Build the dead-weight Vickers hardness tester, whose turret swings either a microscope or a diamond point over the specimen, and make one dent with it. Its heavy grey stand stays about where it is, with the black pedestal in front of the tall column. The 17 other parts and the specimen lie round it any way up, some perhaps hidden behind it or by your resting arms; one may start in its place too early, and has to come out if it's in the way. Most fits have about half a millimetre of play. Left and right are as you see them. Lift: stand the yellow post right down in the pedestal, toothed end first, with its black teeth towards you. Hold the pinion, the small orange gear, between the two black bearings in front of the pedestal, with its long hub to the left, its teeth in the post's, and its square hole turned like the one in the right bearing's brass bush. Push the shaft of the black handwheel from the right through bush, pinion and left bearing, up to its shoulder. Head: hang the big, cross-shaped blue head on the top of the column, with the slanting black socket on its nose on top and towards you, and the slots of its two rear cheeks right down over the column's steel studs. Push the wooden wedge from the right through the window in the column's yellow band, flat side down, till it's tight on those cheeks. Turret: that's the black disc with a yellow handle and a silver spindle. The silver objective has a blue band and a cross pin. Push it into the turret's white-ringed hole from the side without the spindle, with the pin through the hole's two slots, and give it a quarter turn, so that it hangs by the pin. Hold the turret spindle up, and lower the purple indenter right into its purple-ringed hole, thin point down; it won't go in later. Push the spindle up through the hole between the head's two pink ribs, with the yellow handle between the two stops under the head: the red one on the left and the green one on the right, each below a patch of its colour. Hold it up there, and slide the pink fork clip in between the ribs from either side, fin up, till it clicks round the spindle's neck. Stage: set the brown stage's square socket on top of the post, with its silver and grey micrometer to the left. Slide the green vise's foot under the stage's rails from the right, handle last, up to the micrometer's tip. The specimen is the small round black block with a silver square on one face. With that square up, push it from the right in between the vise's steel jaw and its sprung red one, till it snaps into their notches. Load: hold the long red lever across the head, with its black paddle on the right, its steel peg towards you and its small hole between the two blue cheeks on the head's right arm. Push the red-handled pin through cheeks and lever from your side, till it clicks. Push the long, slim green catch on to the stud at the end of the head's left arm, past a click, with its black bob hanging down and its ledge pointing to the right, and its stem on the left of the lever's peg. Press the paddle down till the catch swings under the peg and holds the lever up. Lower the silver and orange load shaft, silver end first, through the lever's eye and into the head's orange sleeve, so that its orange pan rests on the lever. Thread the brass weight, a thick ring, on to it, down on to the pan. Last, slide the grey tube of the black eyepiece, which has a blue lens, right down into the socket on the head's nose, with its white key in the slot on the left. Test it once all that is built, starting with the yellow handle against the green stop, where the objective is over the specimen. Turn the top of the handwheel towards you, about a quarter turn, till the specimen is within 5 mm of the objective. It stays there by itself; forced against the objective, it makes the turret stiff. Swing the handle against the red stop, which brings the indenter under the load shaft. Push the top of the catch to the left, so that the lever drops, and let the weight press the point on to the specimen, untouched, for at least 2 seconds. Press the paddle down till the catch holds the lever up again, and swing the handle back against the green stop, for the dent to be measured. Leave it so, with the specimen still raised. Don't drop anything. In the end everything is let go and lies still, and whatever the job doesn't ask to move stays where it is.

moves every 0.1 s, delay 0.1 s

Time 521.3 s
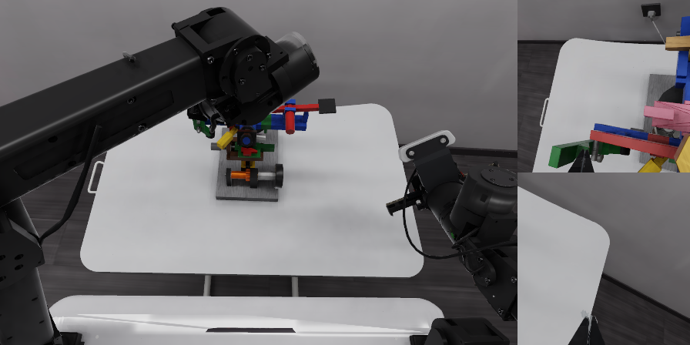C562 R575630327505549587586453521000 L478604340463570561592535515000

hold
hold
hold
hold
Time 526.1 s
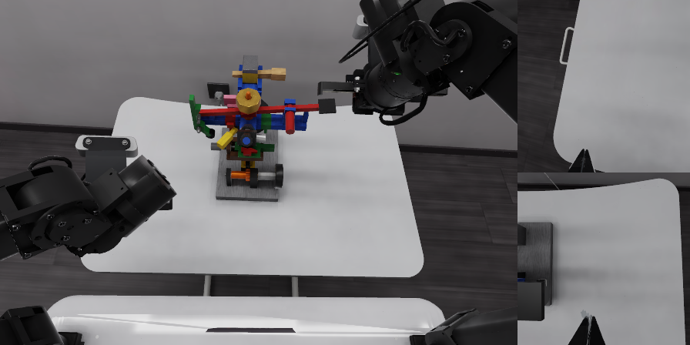C562 R540604338501589546600500497000 L440629308471580553596524517000

R491497498492505504500 L490510518495504495500
R491499498492506503500 L489506518498506496500
R489498499492507504500 L482504521500506496500
R486499500490508505500 L477502526501505496500
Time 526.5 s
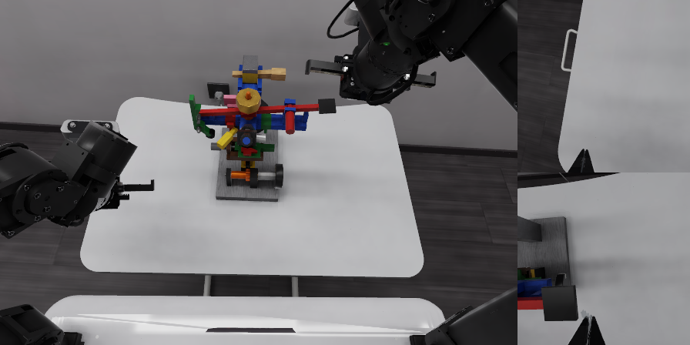C562 R534602340498593536599507489000 L430632317475584549597520515000

R491499498492506504500 L487501519501505497500
R493506498493505503500 L486499518503506498500
R492510499493505503500 L479497519504506499500
R490513501492506504500 L473495523506506499500
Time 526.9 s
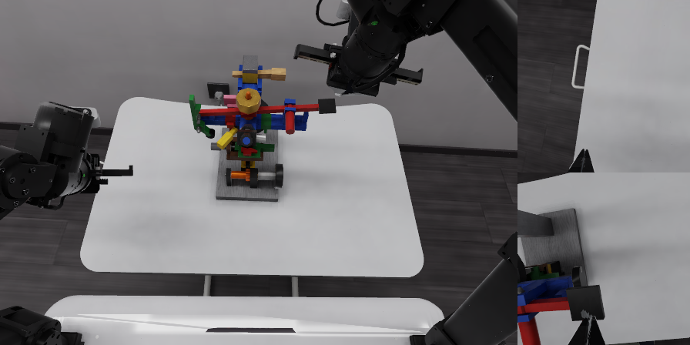C562 R530603341494596529598511482000 L421632323477583551597519513000

R494510500494505502500 L484496517505506499500
R499511498497503501500 L497498510503506499500
R503513497 L504499505501504498500
R503512498 L504500503501503498500
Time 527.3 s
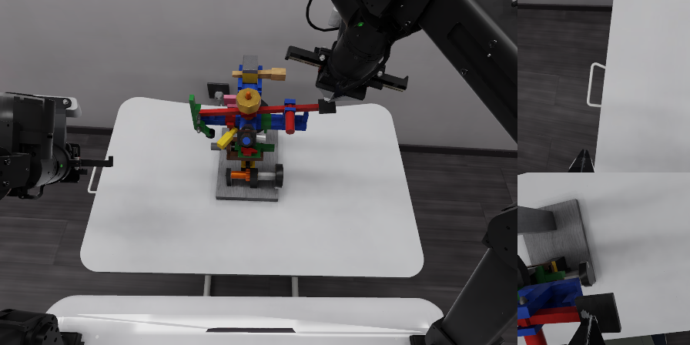C562 R528608341493597523597512478000 L417631327479581554598519510000

R502508500 L504500503501502498500
R502507500 L504499503501502498500
R502508499 L504499503501502498500
R503509499 L503499502
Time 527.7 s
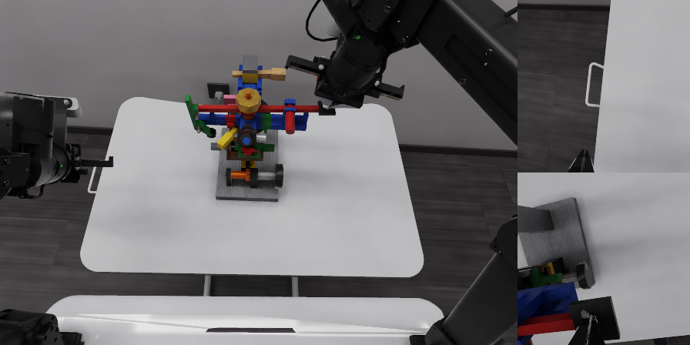C562 R529610341492597525597513478000 L417631327480581555598518509000

R503511499 L502499502
R502511497498500498500
R502511496496500498500
R502509496497500498500
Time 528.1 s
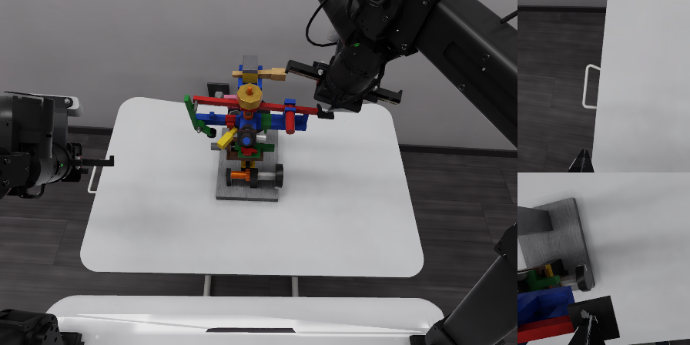C562 R529612341492597525596514477000 L417631327481581555598517509000

R502508496497500498500
R502505496497500498500
R503502497498500499500
R504500497
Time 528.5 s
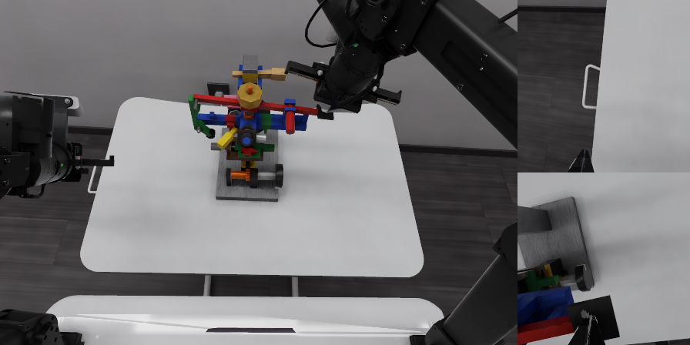C562 R529612341492597524596513477000 L418631327481581555598517509000

R503498497
R504497498499500498500
R504497498
R504495498
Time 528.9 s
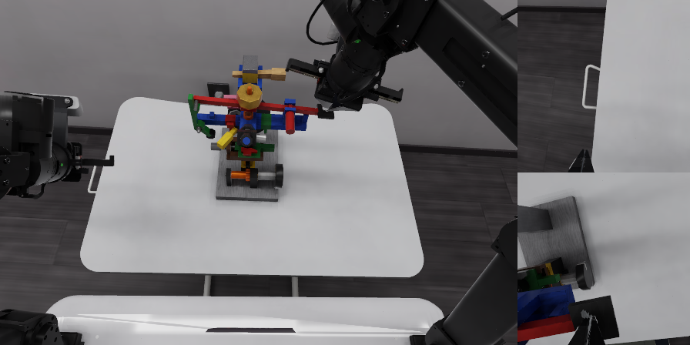C562 R529611341492597524596514477000 L418631327481581555598517509000

R505494498
R505494498
R505494497
R505494497
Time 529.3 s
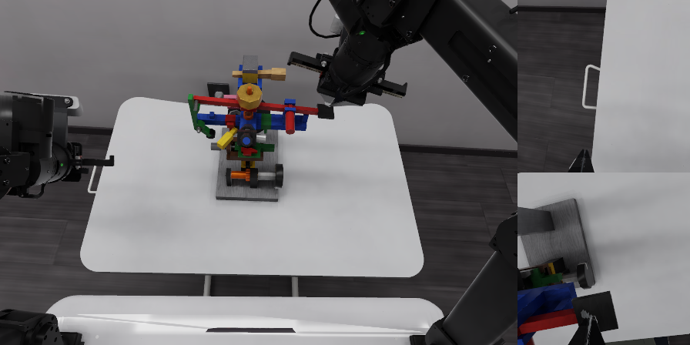C562 R529608341492597524596514477000 L418631327481581555598517509000

R504496497
R504499497
R503501497
R503501498
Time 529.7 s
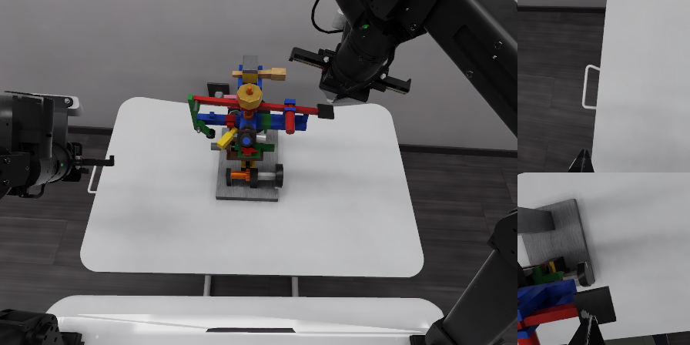C562 R530607341492597524596514477000 L418631327481581555598517509000

R503501498
R503501498
R503501499
R502501499
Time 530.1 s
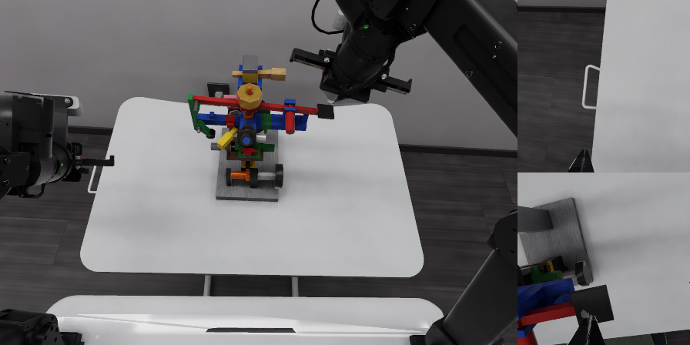C562 R530607341493597523597512477000 L418631327481581555598517508000

hold
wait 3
R513506497502499500500 L505498497504504500500
R527511493503498500500 L511496495507508500500
R531511495504497501500 L513495494508510501500
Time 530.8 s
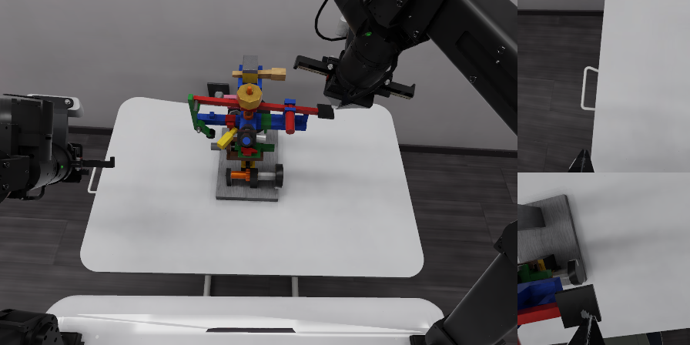C562 R536610338495597523597510478000 L419630326484579560598517505000

R528511496505496501500 L514496496508511501500
R527514494505495500500 L514497496509512501500
R526513494505495500500 L514498496509511500500
R526513494505496500500 L515498498509511500500
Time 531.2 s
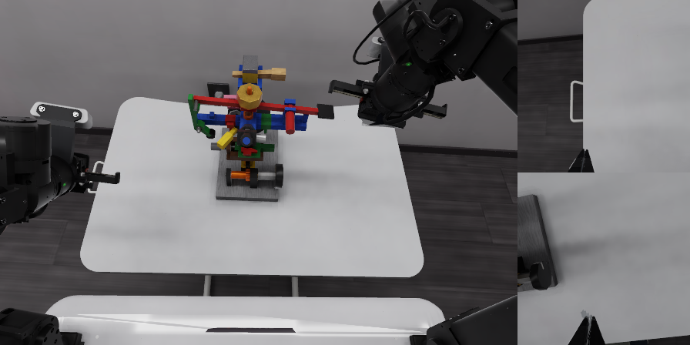C562 R548616335495596526598510482000 L424629325492571570598517493000

R527515493505496500500 L517498499509511501500
R525514493504497500500 L516498500509511501500
R525514493505497499500 L517498501509511500500
R526516493505496499500 L519498502509512500500
